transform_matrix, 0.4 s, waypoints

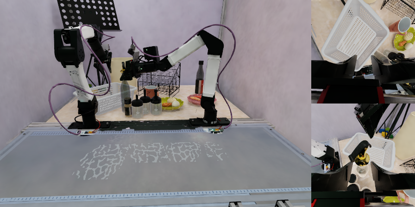R 177 138 216, 36 92 -16, 93 -37 0, 60. L 263 257 234, 52 -20 -83, -11 -98 16, 46. Camera -816 3 429, 93 -3 -36, -4 -100 -1
right matrix: 0.059 0.931 0.361 0.177 0.151 -0.366 0.918 0.138 0.987 0.000 -0.162 0.216; gripper: 0.060
left matrix: 0.847 -0.113 0.520 0.263 -0.011 -0.981 -0.196 0.257 0.532 0.160 -0.832 0.234; gripper: 0.046

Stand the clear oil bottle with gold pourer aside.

right gripper: 0.007
left matrix: 0.847 -0.112 0.520 0.263 -0.010 -0.981 -0.195 0.257 0.532 0.160 -0.832 0.234; gripper: 0.045
